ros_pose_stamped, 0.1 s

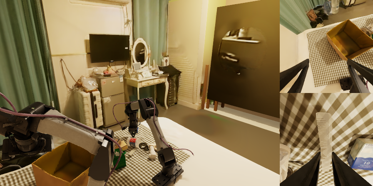R 433 -359 26, -2 0 -100, 67 -74 -1, 26. L 230 340 362, 65 -6 -76, -25 -96 -13, 90. Camera -439 409 772, 68 -66 -32, -69 -72 0
right_pose: {position: {x: 0.4332, y: -0.3593, z: 0.0262}, orientation: {x: -0.932, y: -0.362, z: 0.009, w: 0.003}}
right_gripper: {position: 0.0264}
left_pose: {position: {x: 0.2299, y: 0.3400, z: 0.3616}, orientation: {x: -0.927, y: 0.141, z: -0.346, w: 0.019}}
left_gripper: {position: 0.0896}

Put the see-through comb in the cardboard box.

right_pose: {position: {x: 0.4320, y: -0.3591, z: 0.0607}, orientation: {x: -0.932, y: -0.362, z: 0.008, w: 0.003}}
right_gripper: {position: 0.0208}
left_pose: {position: {x: 0.2299, y: 0.3399, z: 0.3617}, orientation: {x: -0.927, y: 0.141, z: -0.347, w: 0.019}}
